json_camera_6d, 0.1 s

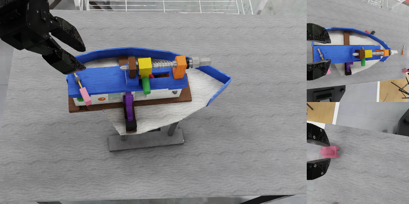R 542 151 875, -9 40 91, -26 -89 37, 28. L -139 -85 624, 42 32 85, 11 91 -40, 36. Camera 867, 8 -40 -91
{"right": {"position": [0.542, 0.151, 0.875], "rotation": [-0.961, 0.207, -0.183, -0.262, -0.893, 0.366], "gripper": 0.028}, "left": {"position": [-0.139, -0.085, 0.624], "rotation": [0.900, -0.258, -0.352, 0.106, 0.911, -0.398], "gripper": 0.036}}

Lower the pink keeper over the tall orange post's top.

{"right": {"position": [0.543, 0.154, 0.882], "rotation": [-0.962, 0.204, -0.180, -0.258, -0.893, 0.369], "gripper": 0.028}, "left": {"position": [-0.139, -0.085, 0.624], "rotation": [0.899, -0.258, -0.352, 0.106, 0.911, -0.398], "gripper": 0.036}}
